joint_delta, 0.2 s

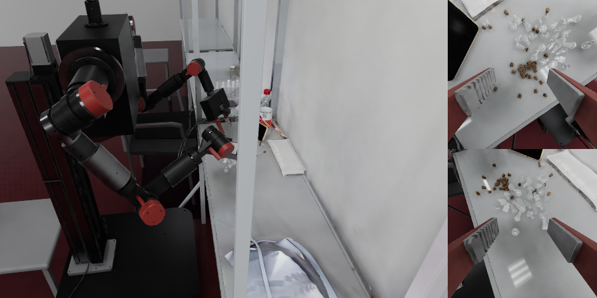R joints 121 -91 -114 -84 35 77 -33, 402 -19 92, 32 58 -75, 88 -48 0, 60. L joints -93 -116 117 -117 18 104 19, 418 184 107, 35 -25 -90, -58 -82 0, 60. Camera 218 -1068 844, 13 82 -56, 99 -15 0

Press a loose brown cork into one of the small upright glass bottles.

R498486489513486486506462 L468510475537482519509459
